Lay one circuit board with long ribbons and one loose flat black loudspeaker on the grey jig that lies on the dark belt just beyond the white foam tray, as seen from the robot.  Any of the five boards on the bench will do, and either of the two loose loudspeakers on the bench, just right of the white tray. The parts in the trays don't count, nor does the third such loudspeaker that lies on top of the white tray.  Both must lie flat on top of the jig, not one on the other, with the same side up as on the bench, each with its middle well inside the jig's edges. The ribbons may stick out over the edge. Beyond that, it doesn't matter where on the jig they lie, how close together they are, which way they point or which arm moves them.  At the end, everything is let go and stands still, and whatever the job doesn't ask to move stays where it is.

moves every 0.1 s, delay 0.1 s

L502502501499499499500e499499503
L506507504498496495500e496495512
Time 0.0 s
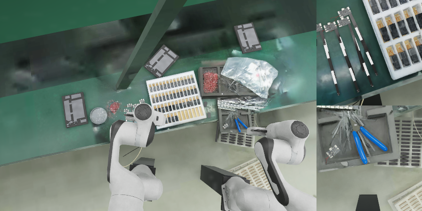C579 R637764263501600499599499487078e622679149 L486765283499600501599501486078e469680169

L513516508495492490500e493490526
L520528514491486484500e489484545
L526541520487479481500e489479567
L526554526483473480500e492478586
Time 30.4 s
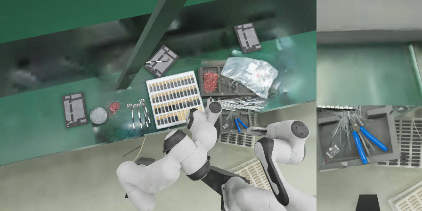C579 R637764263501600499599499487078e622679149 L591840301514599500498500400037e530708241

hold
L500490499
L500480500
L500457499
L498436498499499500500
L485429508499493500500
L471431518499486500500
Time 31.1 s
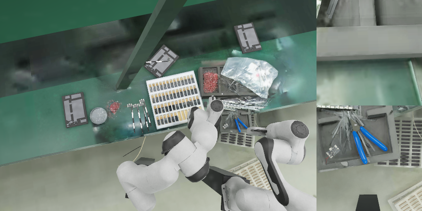C579 R637764263501600499599499487078e622679149 L593831303517599500499501400036e528704239

L459452524499483501500
L453473525499482502500
L454489525498483501500
L465497515497487501500
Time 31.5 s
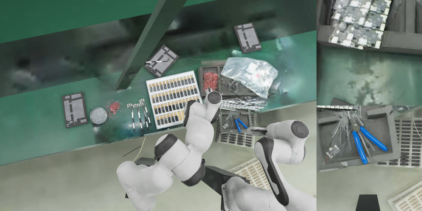C579 R637764263501600499599499487078e622679149 L585817313518598504513502401036e521697237

L467498517498486500500
L468497520498484500500
L465497526499482499500
L472498520499486499500
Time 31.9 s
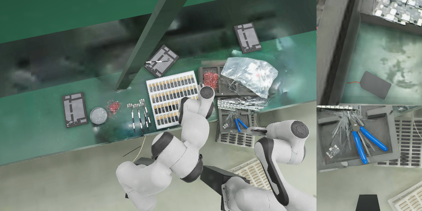C579 R637764263501600499599499487078e622679149 L576817321519598506526501403037e519697240

L471498523499485499500
L471499526500483499500
L469499531500481499500
L468499536501480499500
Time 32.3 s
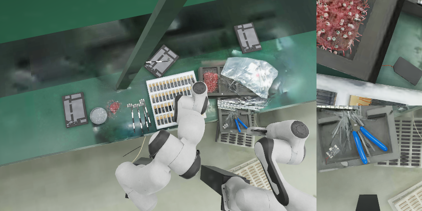C579 R637764263501600499599499487078e622679149 L568816329520598508539500408037e517697242

L468500538501479499500
L469500538501479498500
L469501538501479498500
L469500538501479498500
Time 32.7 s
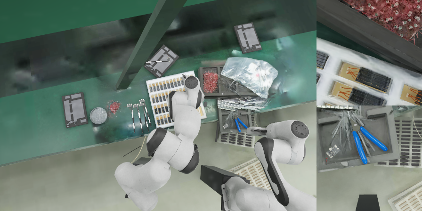C579 R637764263501600499599499487078e622679149 L558816340520597513555500417037e515698246

L470500537501480499500
L470500537501480499500
L470499538502480499500
L471499537502480499500
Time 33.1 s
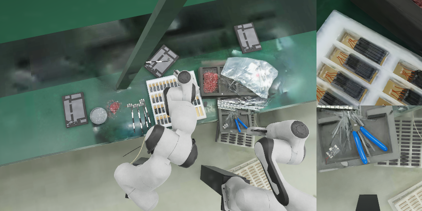C579 R637764263501600499599499487078e622679149 L548816351519597518570500428037e514701250

L470499538502480499500
L470499539501480499500
L469499540501479499500
L468500541501480499500
